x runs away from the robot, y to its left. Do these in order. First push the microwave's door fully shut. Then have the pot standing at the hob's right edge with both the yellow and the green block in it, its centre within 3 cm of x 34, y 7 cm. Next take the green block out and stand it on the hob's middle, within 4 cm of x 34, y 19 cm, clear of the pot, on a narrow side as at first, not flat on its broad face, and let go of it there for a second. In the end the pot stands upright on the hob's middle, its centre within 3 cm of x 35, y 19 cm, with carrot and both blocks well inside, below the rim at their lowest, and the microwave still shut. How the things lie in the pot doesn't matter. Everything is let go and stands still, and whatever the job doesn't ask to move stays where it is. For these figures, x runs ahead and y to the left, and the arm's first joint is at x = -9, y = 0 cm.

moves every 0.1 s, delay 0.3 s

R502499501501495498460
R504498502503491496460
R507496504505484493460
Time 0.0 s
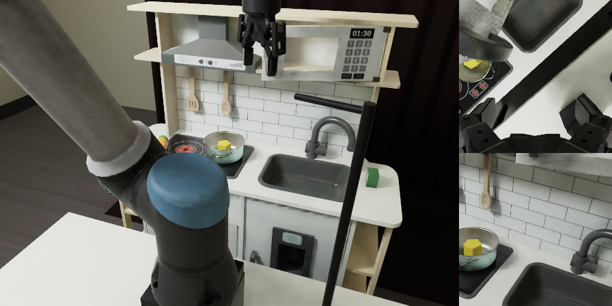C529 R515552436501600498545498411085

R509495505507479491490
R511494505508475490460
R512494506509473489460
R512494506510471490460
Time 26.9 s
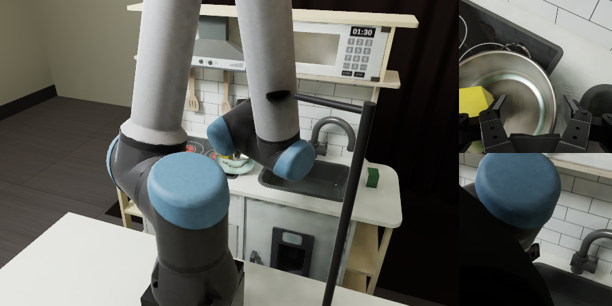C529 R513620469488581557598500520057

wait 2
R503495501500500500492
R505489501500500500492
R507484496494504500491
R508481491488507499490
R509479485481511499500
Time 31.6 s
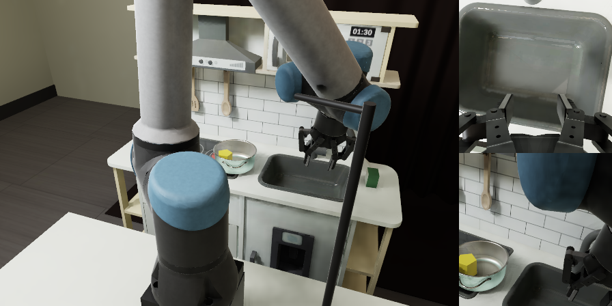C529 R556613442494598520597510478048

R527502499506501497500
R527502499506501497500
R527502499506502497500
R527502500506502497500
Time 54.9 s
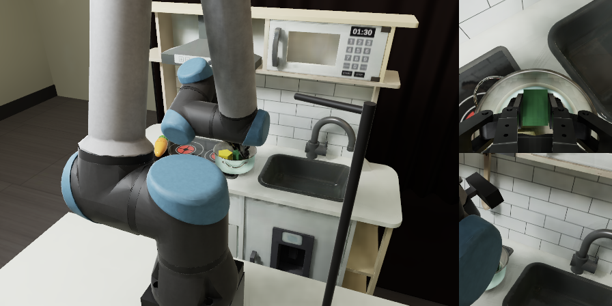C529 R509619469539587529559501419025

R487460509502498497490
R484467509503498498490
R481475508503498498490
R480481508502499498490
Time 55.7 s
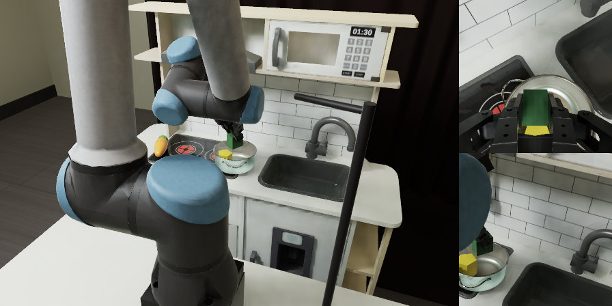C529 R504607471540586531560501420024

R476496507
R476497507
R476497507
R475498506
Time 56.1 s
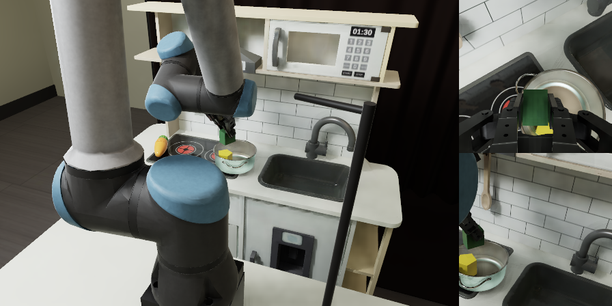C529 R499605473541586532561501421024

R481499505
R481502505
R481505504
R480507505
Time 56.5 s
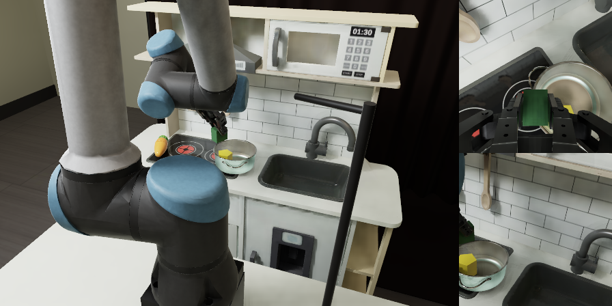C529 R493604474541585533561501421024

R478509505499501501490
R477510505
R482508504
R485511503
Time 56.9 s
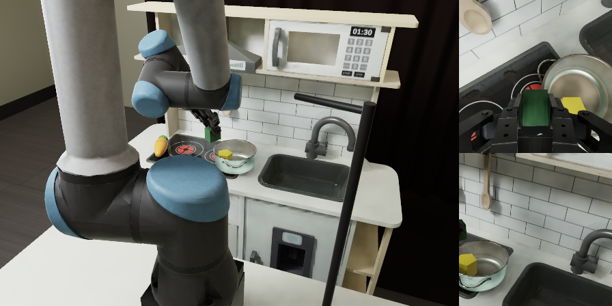C529 R488604476541585533561502421024

R487513502498500501490
R488516501
R488517501
R489517501498501501490
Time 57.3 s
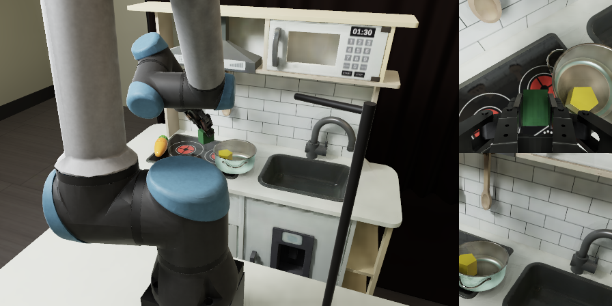C529 R484606477540586532560501420024

R489516501
R490514501
R491513501
R493510501
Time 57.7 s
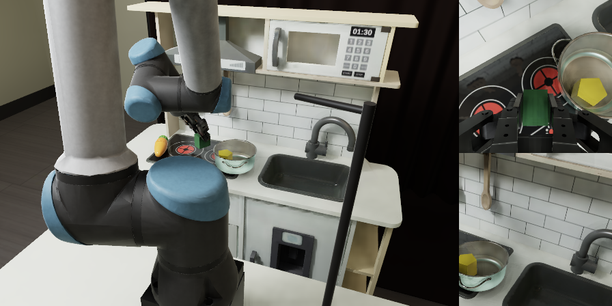C529 R481610477540587530560501420024

R495510501
R496509501
R497509501
R498509500
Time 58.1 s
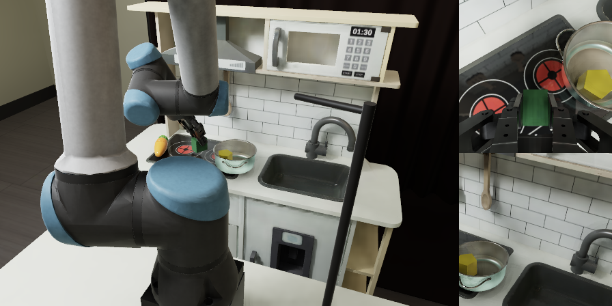C529 R479613477539587529559500420024

R498509500
R498509500
R498508499
R498508499
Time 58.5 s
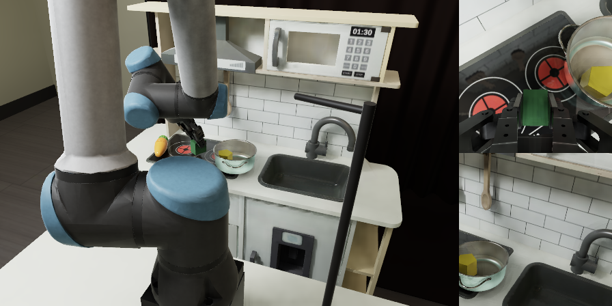C529 R479615477539587529559500419024

R499507499
R499507499
R499506498
R499506498499500500490
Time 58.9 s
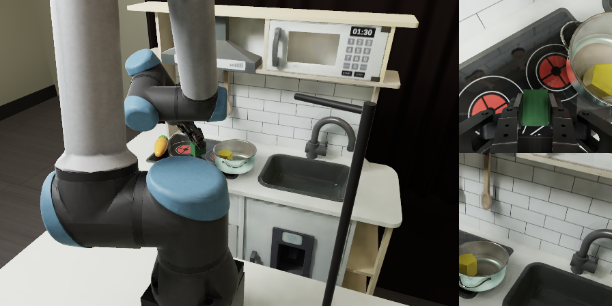C529 R478617477539587530559501419024

R499506498
R499506498
R499506499
R498506499
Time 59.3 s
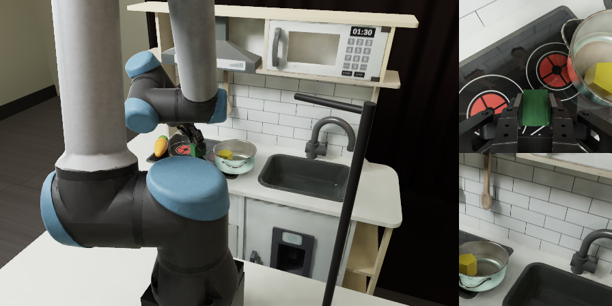C529 R478618477539587529559500419024

R499505499
R499505499
R499505499
R499505499
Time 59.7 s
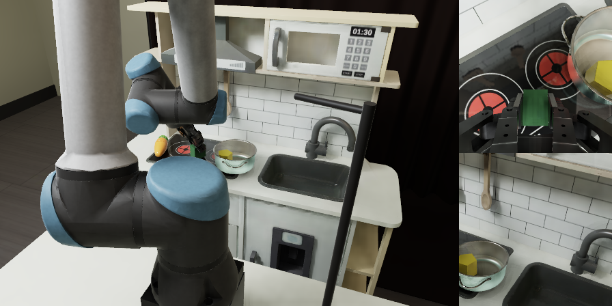C529 R478619477539587529559500419025

R499504499500500500519
R499503499500500500519
R499503499500500500519
R499503498499500500519
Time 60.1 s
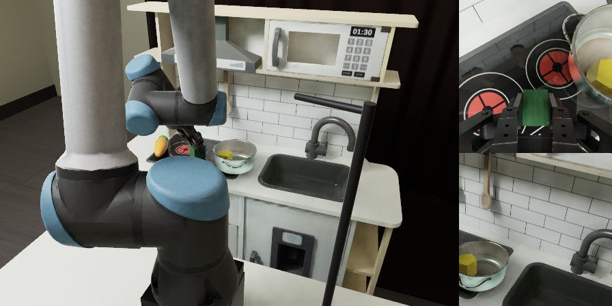C529 R478620477539587529559500419025

R499502498499500500515
R500501499
R500501499
hold
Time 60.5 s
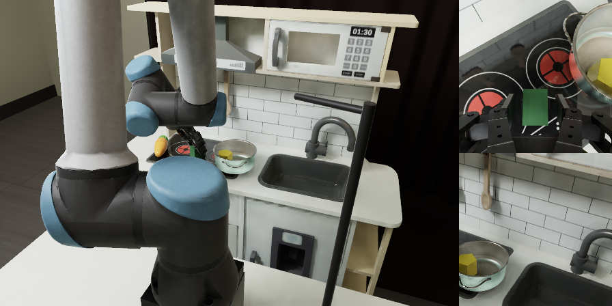C529 R478620477539587529559500419043

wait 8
R500489501
R499479501
R492472503500493501500
R484468504499487502500
R471473507498476504500
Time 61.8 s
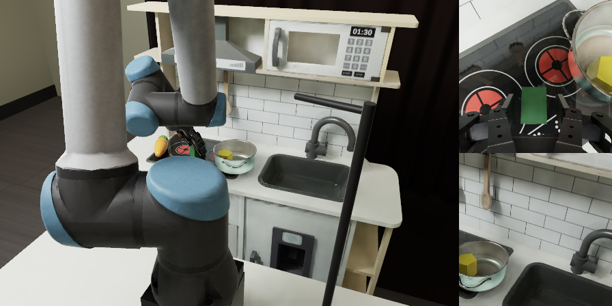C529 R478620477539588528559499419043

R460478509497468505500
R451485510495460505509
R445490511494456505509
R442494511493453505513
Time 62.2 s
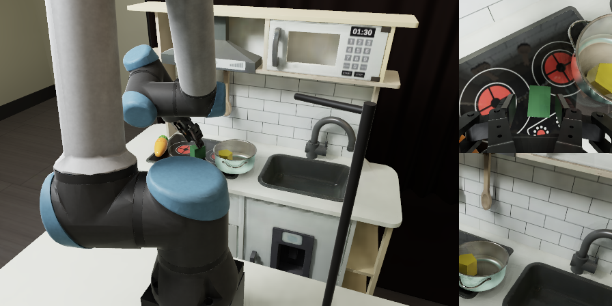C529 R474614477535588530567499425043

R441496511493452504513
R446497510494456503505
R451498509494460503500
R465498507496471502500
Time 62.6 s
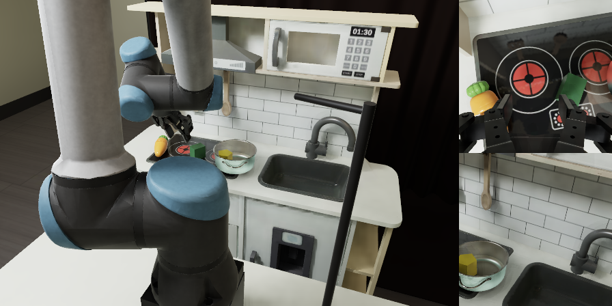C529 R462612479520592535588499453051

R477498505497481501500
R487499503499490501500
R493499502500495500500
R496499502
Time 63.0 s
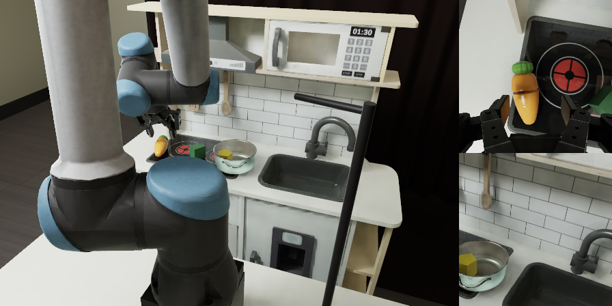C529 R451612481506594535599500484056

R497499501
R498499502
hold
hold
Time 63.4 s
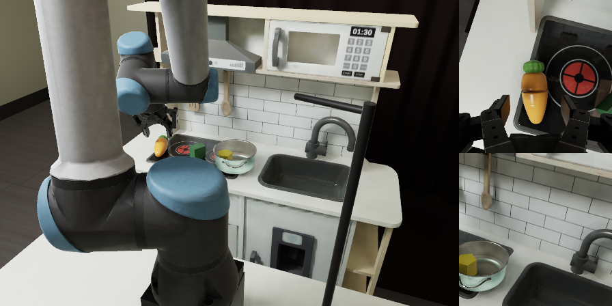C529 R449612482504594534600500490055

hold
hold
hold
hold
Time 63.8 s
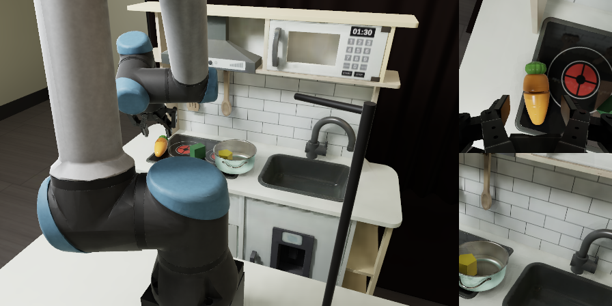C529 R448612482503594534600500491055

R501505503500499500500
R502510506
R502515509499498500500
R502516511499497500500
R502519510
R502520510
R502522509
R502522508
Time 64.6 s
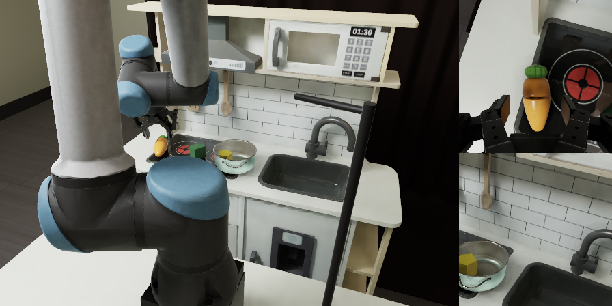C529 R448614484503594534600500492055

R502518506500499500493
R501514505500499500493
R501509503500499500460
R501506502500500500460
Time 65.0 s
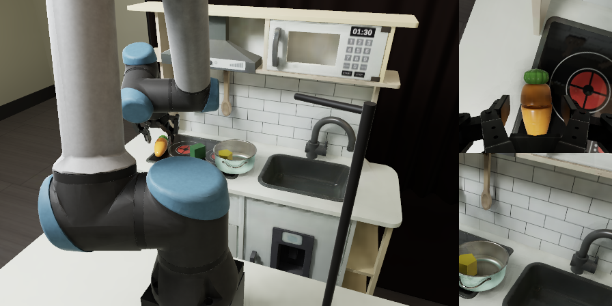C529 R449619486502594534600500493055

R501503501500500500460
R501502501500500500460
R501501500500500500464
R501501500500500500465
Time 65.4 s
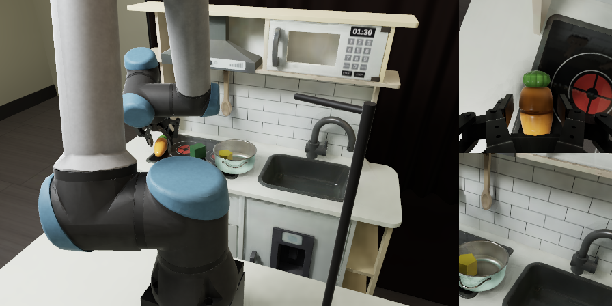C529 R449622487502594534600500494042

R501501500500500500465
R501501499500500500465
hold
hold
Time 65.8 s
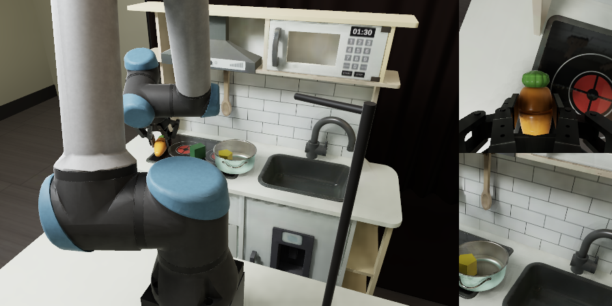C529 R449622487502594534600500494035

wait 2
R500495499
R500490499
R506480497499502500490
R512470495500504500490
R517470494500505500490
R519473493501506500490
R521479492500506500490
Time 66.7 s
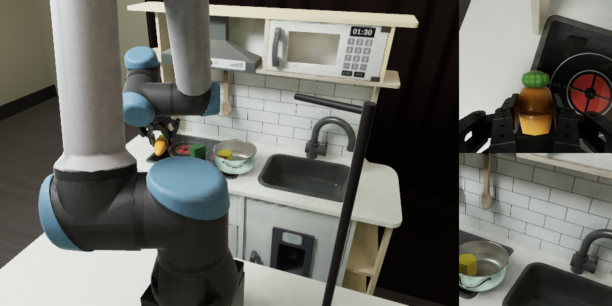C529 R449621487502594534600500494035

R521483492500507500490
R521485492500507500490
R521486492500507500490
R520486492501507500490
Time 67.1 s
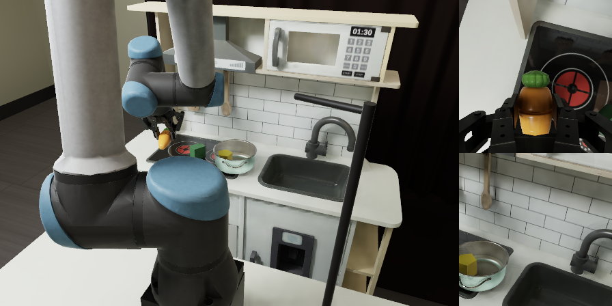C529 R454615485503594534599500489035

R521487492501507500490
R521488491501507500490
R522489491500507500490
R522490491500507500490
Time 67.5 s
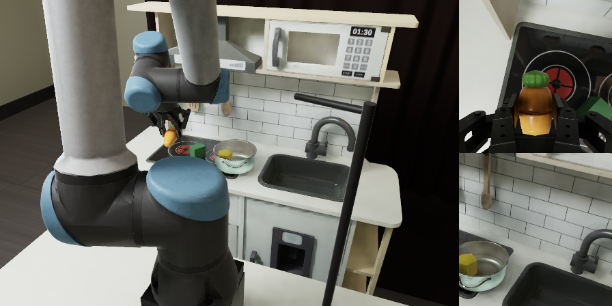C529 R459612484505594533599500484035

R523490491500507500490
R523491491500507500490
R523491491500507500490
R520491491500506500490
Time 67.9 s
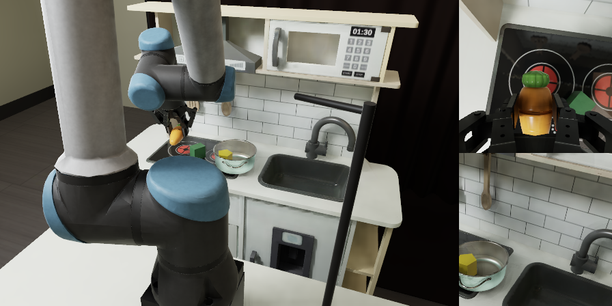C529 R464610482507594533598501478035

R520491491500506500490
R520492491501506500490
R521492491501507500490
R522492491501507500490
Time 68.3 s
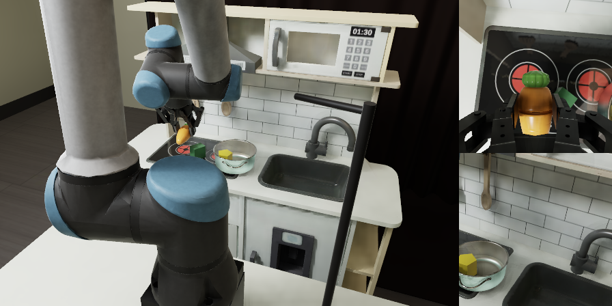C529 R469608480508594532596501473035

R522492491500507500490
R523492491500507500490
R523492490500507500490
R520492491500507500490
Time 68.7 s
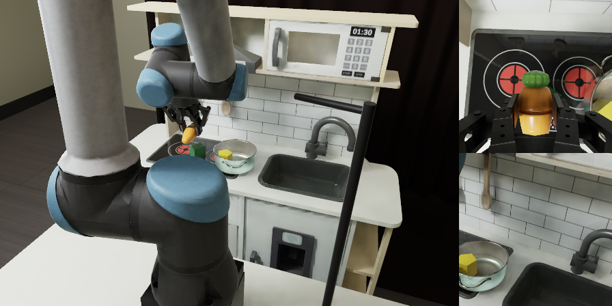C529 R474607478510594532595501468035

R520493491500507500490
R520493491501507500490
R521493491501507500490
R522493490501507500490
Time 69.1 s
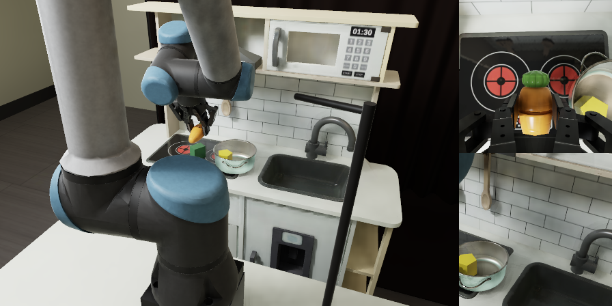C529 R479605476511594532593501463035

R523493490501507500490
R523493490500507500490
R523494490500507499490
R520494491500506499490
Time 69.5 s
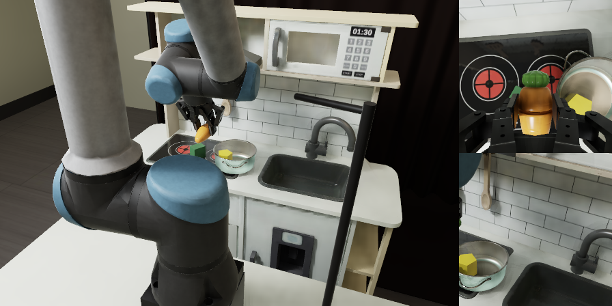C529 R484604473513594531590501457035

R520496491500507499490
R521497491501507499490
R522497491501507500490
R522498492501507500490
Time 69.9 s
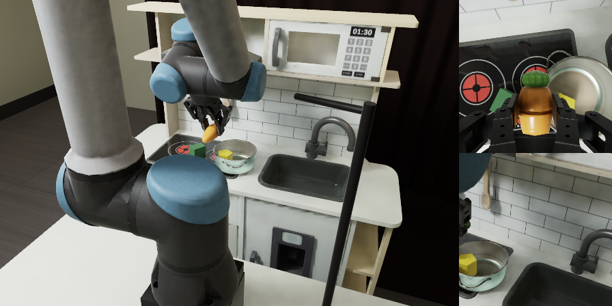C529 R489603471515594530588501453035

R522498492500507500490
R520498493500507500490
R519498494500506499490
R517498494500506499490
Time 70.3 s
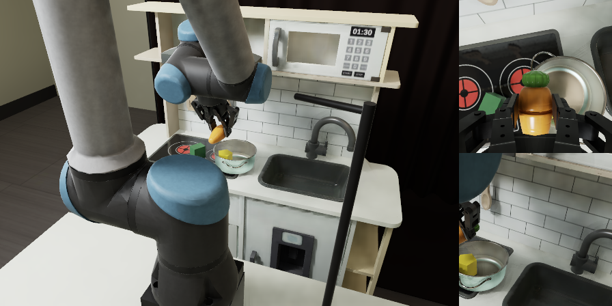C529 R495603469517594530585501448035

R516498494500505499490
R513498495501504499490
R511498496501504499490
R510498496501503500490
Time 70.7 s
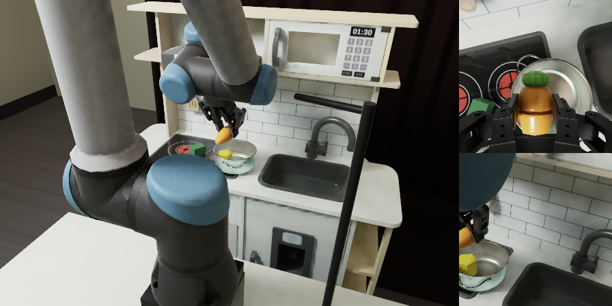C529 R499603468519594528582501443035

R510498497501503500490
R509499497500503500490
R509499497500503499490
R508499497
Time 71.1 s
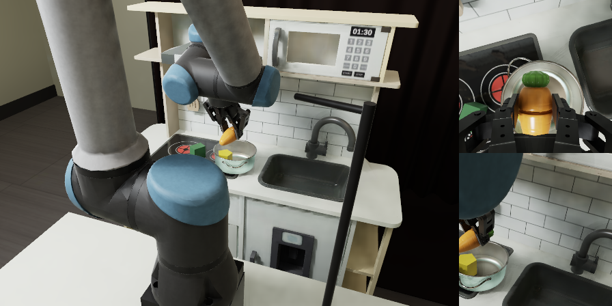C529 R502603467520594528581501441035

R507499497500503499490
R506499497
R506499498
R505499498
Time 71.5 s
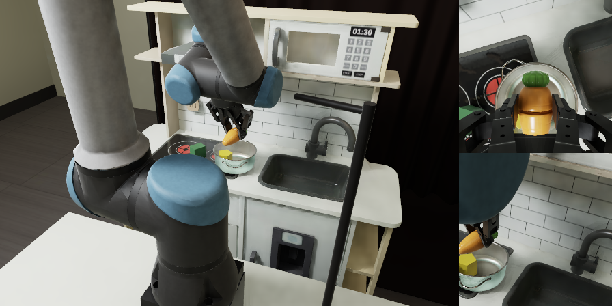C529 R504603466521594527579500439035

R505499498501502500490
R505499498
R504498499
R504498499
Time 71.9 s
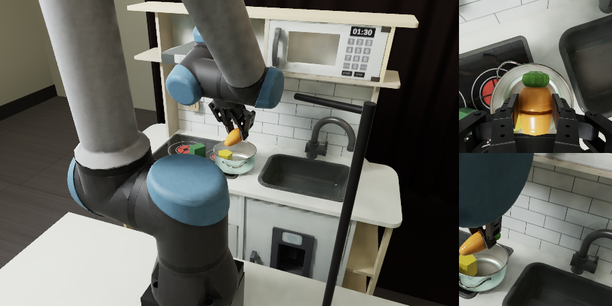C529 R506603465521594527578500438035

R504498499
R504498499501501499490
R504498499
R504498499500502499490
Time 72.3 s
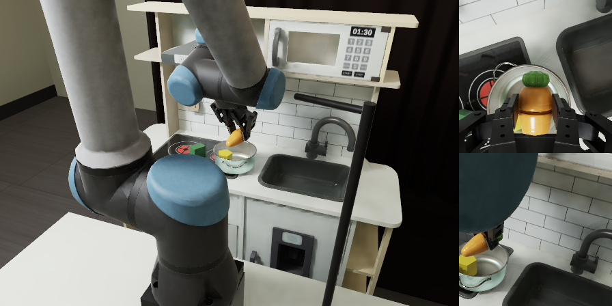C529 R507603465521594527577500437035

R504498499
R504498499
R503498499
R502498500
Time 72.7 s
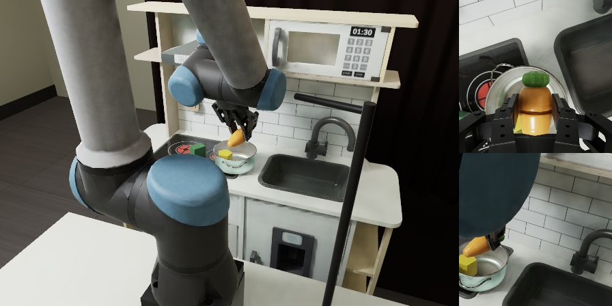C529 R508603465522594527577500436035

R502498500
R501498500
R501498500
R501498501
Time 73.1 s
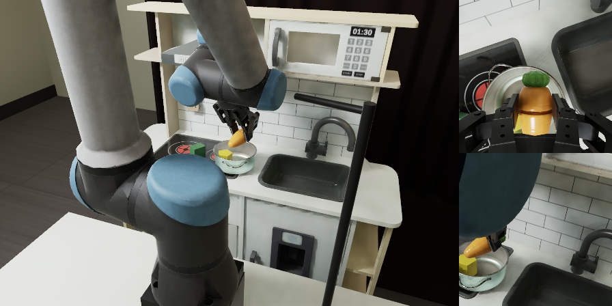C529 R508603464522594526576500435035

R500498501
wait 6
R500505500
R500510499
R500514499
R500514499
R500515499
R499515498
R499515498
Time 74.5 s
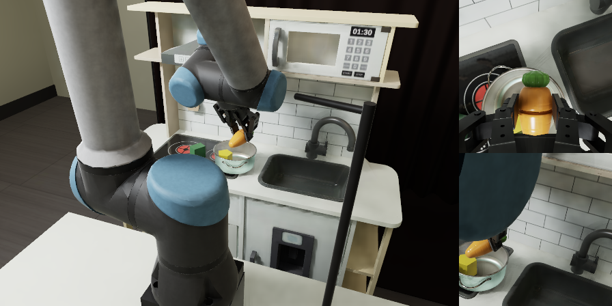C529 R509604465523594527576500435035

R499515498
R499515498
R499514498499500501490
R499513498
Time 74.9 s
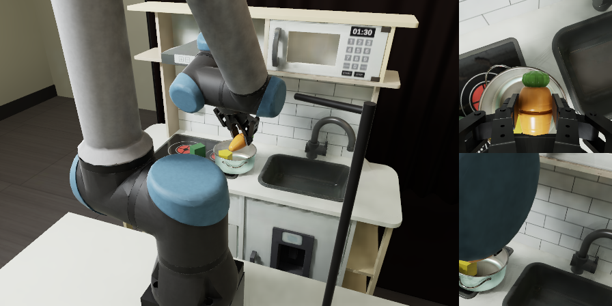C529 R509607465523593527576500435035

R499512498
R499511498
R499510498
R500510498
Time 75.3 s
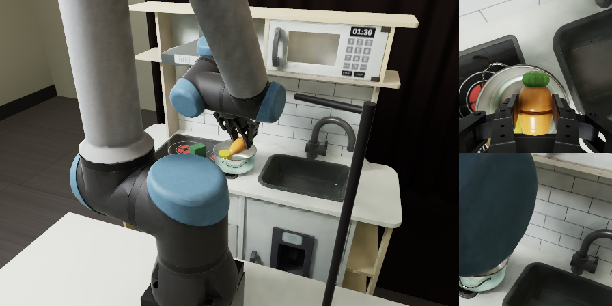C529 R509609465523594527576500435035

R500509498
R500509498
R499508498
R499508498
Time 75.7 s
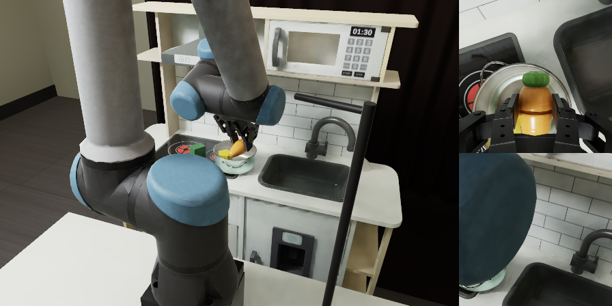C529 R509611465523594527576500435035

R499508498
R499508498
R499508498
R499507498
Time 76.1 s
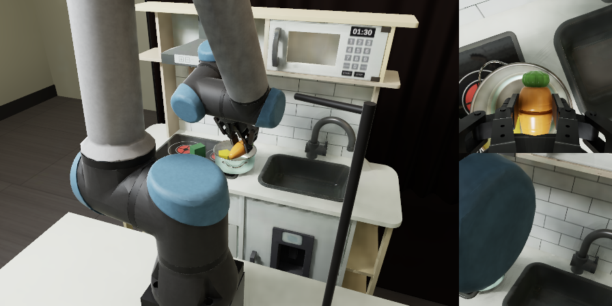C529 R509612465523594527576500435035

R499507498
R499507498
R499507498
R499507498
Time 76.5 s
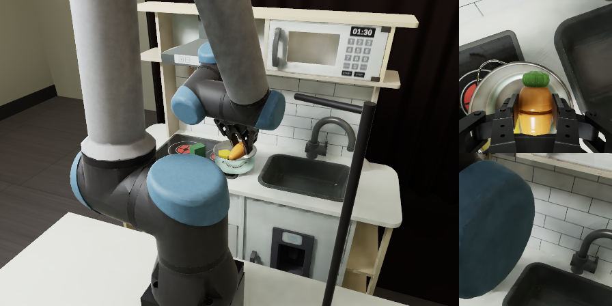C529 R509613465523594527576500435035

R499506498
R499505498500500501514
R499505498500500501509
R499504498499500501509
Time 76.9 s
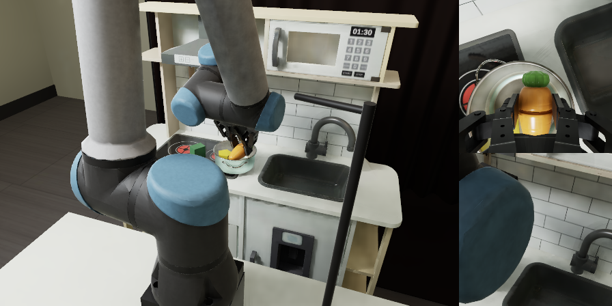C529 R509614465523594527576500435035

R500504498499500501509
R500502498499500500508
R500502499
hold
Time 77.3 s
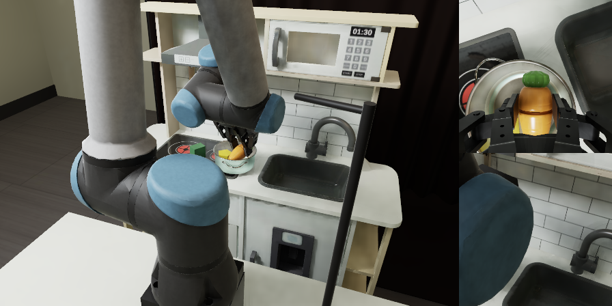C529 R508615465522594527576500435040

hold
hold
hold
hold
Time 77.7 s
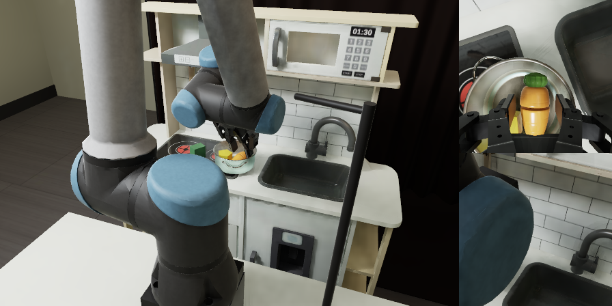C529 R508616464522594526576500435044

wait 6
R499489501
R498480501
R493479503501501500500
R488482504501502499500
R483486506502503499500
R480490507502503499500
R483493506501503499500
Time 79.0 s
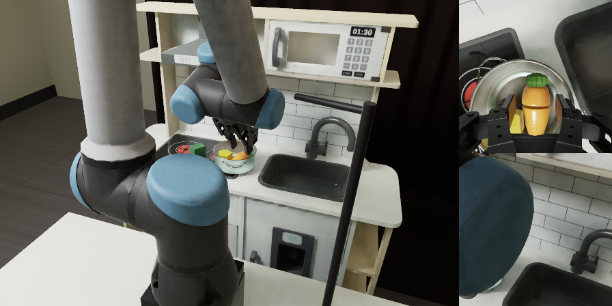C529 R508613465522594526576500435044

R483495506501503499500
R482497506501503499500
R480498506502503498500
R478499507502504498500
